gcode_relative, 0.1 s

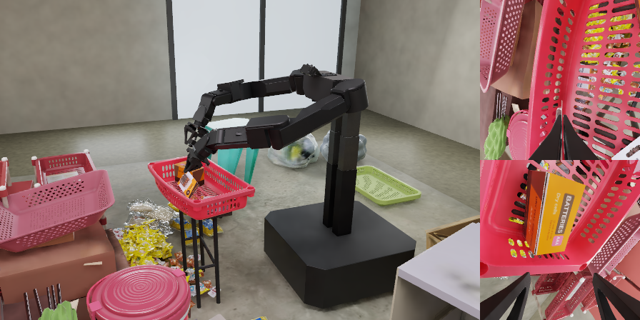R 589 -214 170, 50 18 -85, 64 58 50, 69. L 664 14 128, 59 -25 -76, -80 -30 -52, 2. Camera 1013 1695 797, -31 -89 -34, -94 33 0

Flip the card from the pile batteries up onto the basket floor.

T1 G91 G1 X0.0 Y0.0 Z0.0 A0.0 B0.0 C0.0 S69.7
T2 G91 G1 X-1.2 Y-1.7 Z-10.0 A0.6 B-0.8 C-1.6 S0.0
